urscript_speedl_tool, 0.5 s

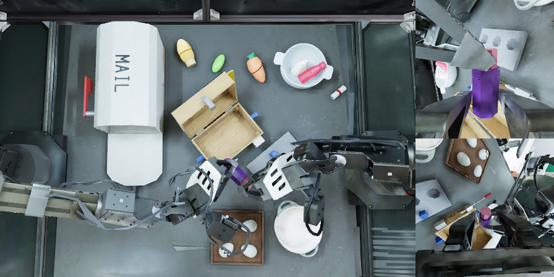R 93 685 -26, -60 74 -31, -62 -67 -40, 44. L 57 700 6, 69 64 34, -35 70 -63, 30. Camera 851, 1 99 11, 100 -1 0

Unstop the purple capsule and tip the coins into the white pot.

speedl(in_tool([0.000, -0.002, 0.000, 0.01, 0.00, -0.01]), a=5) # right
rq_move(125) # right
speedl(in_tool([0.001, 0.000, 0.000, 0.00, 0.00, 0.00]), a=5) # left
rq_move(255) # left
